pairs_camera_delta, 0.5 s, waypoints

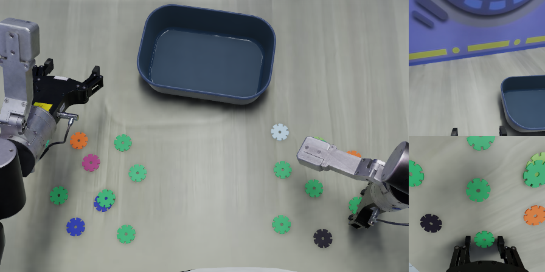R 277 123 842, 1 28 96, 50 -84 24, 44. L -212 -103 762, 14 -62 78, 99 16 -4, 69. Camera 858, -1 -28 -96

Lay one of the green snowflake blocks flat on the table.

R: position x=-1 y=-1 z=-1 rotation rx=+0.1 ry=-0.6 rz=+0.5 grip=-20
